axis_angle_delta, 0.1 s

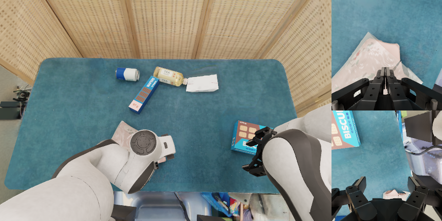R 337 -233 281, -10 21 -97, -95 26 15, 75. L 327 88 75, 2 -1 -100, -93 -37 -2, 2. Camera 232 23 871, 36 4 -93, 11 -99 0

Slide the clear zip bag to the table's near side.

right position: 0.8 0.3 -2.0; rotation: 0.45 0.44 -0.78 10.3; gripper: 7.0
left position: 1.4 -4.7 -0.5; rotation: 0.14 0.27 0.95 5.9; gripper: 0.0
